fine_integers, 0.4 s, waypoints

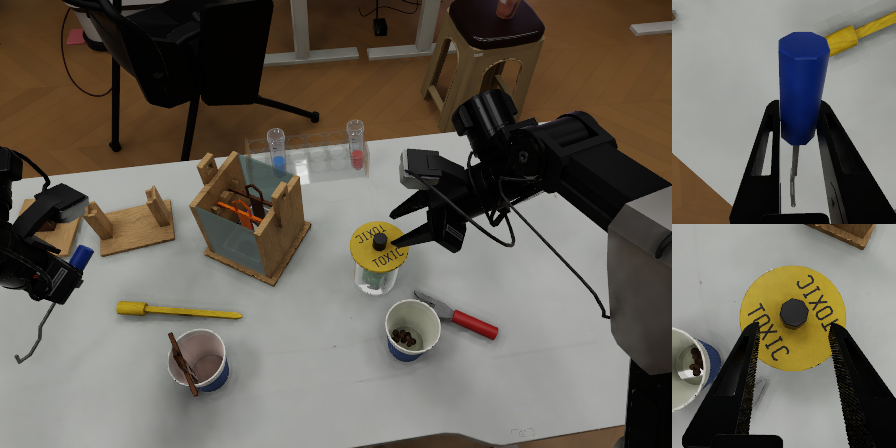R 396 -129 158, 13 70 -70, 98 -18 0, 41. L 404 330 132, 27 -8 -96, -59 -80 -10, 20. Camera 74 13 688, 54 -9 -84, -16 -99 0
39559,-12880,15792,-19388,-16095,-8090,4147,40354,32975,13192,-29387,9853,-4455,1993

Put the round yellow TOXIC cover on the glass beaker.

39564,-12877,15790,-19388,-16096,-8090,4178,37085,36815,6799,-29383,9944,-172,0
